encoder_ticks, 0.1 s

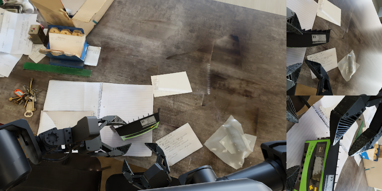R joints -38 -37 109 -131 -51 7 -71, 229 69 65, 69 47 -54, 56 -83 -1, 85. L joints -19 84 -47 -142 46 23 -20, 273 83 142, 15 -76 -64, -98 -19 -1, 63. Camera 158 41 800, 35 -2 -94, -6 -100 0
1618,1627,3283,559,1464,2125,1239,85,1837,3006,1508,427,2568,2306,1825,63

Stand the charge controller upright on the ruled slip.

1522,1563,3280,468,1406,2197,1317,85,1850,3070,1502,459,2572,2224,1799,62
